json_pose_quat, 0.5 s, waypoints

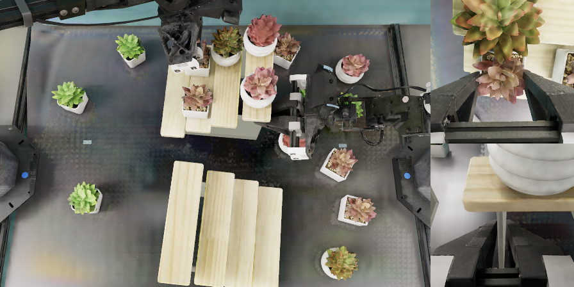R 97 -77 125, 7 92 -38, 100 -7 1, 7. L 225 44 152, 2 -31 -95, -100 -4 0, 43. Camera -166 21 811, 29 -2 -96, 1 -100 2
{"right": {"position": [0.097, -0.077, 0.125], "rotation": [0.376, -0.608, -0.568, -0.407], "gripper": 0.007}, "left": {"position": [0.225, 0.044, 0.152], "rotation": [0.107, 0.712, -0.684, 0.115], "gripper": 0.043}}

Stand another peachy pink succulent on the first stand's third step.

{"right": {"position": [0.096, -0.076, 0.125], "rotation": [0.374, -0.608, -0.569, -0.408], "gripper": 0.000}, "left": {"position": [0.225, 0.043, 0.152], "rotation": [0.111, 0.713, -0.682, 0.120], "gripper": 0.058}}
